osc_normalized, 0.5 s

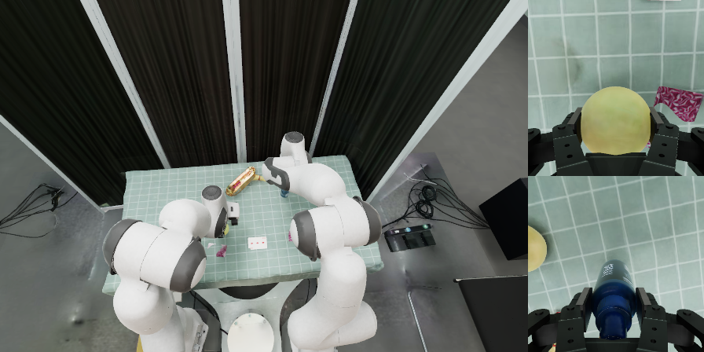R 592 -147 145, -1 0 -100, -100 7 1, 37. L 392 138 74, 0 0 -100, -99 -10 0, 52. Camera -82 -40 1265, 54 0 -84, 3 -100 2

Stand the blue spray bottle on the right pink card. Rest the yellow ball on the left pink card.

[-0.435, -0.146, 0.000, 0.000, 0.000, 0.000, 1.00, -0.358, 0.126, -0.085, 0.000, 0.000, 0.000, 0.73]
